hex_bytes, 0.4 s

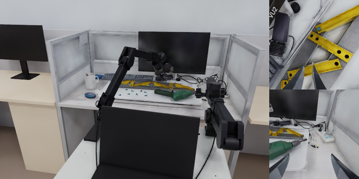R 459 482 1133, 21 11 97, 98 -11 -19, 88. L 220 526 1446, 37 83 41, 44 24 -87, 17. Camera 593, 0 39 92, 100 -1 0

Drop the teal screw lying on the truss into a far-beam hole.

8008008008008008000006057AA70C7715FEA7ED0D
